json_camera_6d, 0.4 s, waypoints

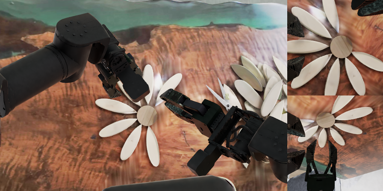R 56 10 1101, -68 -33 66, -42 -57 -71, 30. L -46 -21 1195, 16 36 92, -80 59 -9, 44. Camera 1187, 0 -16 -99
{"right": {"position": [0.056, 0.010, 1.101], "rotation": [-0.604, 0.758, -0.248, -0.417, -0.565, -0.712], "gripper": 0.030}, "left": {"position": [-0.046, -0.021, 1.195], "rotation": [0.580, 0.720, -0.381, -0.799, 0.594, -0.094], "gripper": 0.044}}

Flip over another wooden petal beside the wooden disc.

{"right": {"position": [0.054, 0.013, 1.096], "rotation": [-0.610, 0.760, -0.227, -0.355, -0.517, -0.779], "gripper": 0.029}, "left": {"position": [-0.046, -0.023, 1.194], "rotation": [0.580, 0.720, -0.380, -0.799, 0.594, -0.094], "gripper": 0.022}}
